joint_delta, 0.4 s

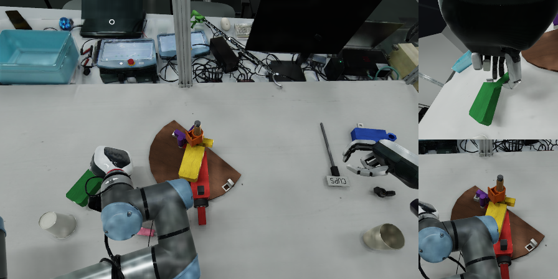R joints 40 -116 127 -193 -66 -37, 460 -506 226, 16 97 -19, 95 -21 -24, 38, tips -29 109 192, -30 162 193, -52 159 185, -19 106 114, -62 116 85. L joints -20 -145 -76 99 48 76, 491 249 88, -6 -2 -100, -97 -23 7, 26, tips -66 -107 175, -63 -154 178, -84 -159 173, -37 -102 119, -79 -117 77. Camera 186 -29 844, 50 -7 -86, -6 -100 5

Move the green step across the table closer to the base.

R500500500500500500502t500500500i500500500m500500500r500500500 L564385688572460321474i500500500r500500500
